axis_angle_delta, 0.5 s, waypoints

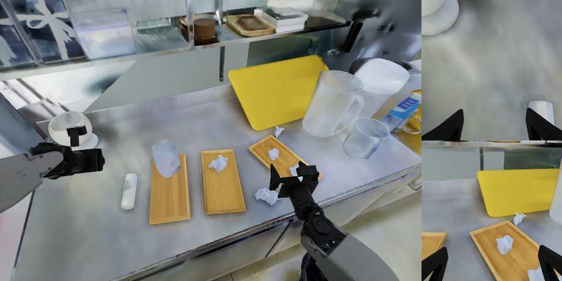R 538 -205 140, 100 5 -5, 5 -100 1, 89. L 589 416 140, 58 4 -81, 8 -100 1, 59. Base. Head -4 47. Camera 164 54 683, 68 -3 -74, -5 -100 0

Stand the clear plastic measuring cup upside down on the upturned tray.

right position: -1.1 -18.8 -1.4; rotation: 0.03 -0.18 -0.98 18.2; gripper: 9.0
left position: 0.0 0.0 0.0; rotation: -0.48 0.88 -0.03 0.1; gripper: 6.0
base: 0.0 0.0 0.0
